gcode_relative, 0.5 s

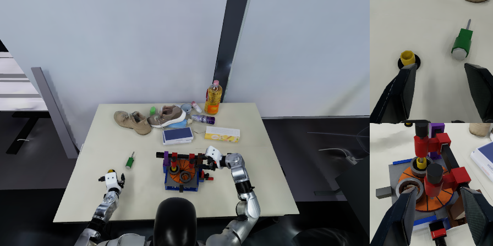R 365 -82 207, 19 84 -50, 98 -21 3, 44. L 324 326 74, 89 23 -39, 26 -97 2, 50. Camera -84 -17 987, 66 2 -75, 7 -100 3

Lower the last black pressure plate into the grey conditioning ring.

T1 G91 G1 X0.0 Y0.0 Z0.0 A0.0 B0.0 C0.0 S44.1
T2 G91 G1 X1.5 Y21.2 Z-18.9 A-0.3 B0.1 C2.4 S49.0
